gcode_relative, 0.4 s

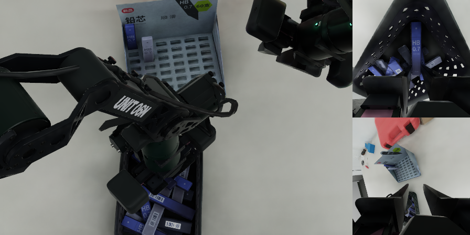R 372 -175 197, 30 43 -85, -21 -84 -50, 32. L 220 -10 41, -12 -7 -99, 67 -74 -3, 18. Camera -13 -13 838, 40 -2 -92, -2 -100 1

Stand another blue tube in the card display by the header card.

T1 G91 G1 X-1.1 Y16.5 Z1.5 A0.2 B2.9 C1.8 S33.1
T2 G91 G1 X-0.8 Y2.6 Z52.3 A0.2 B-0.3 C-0.4 S0.0
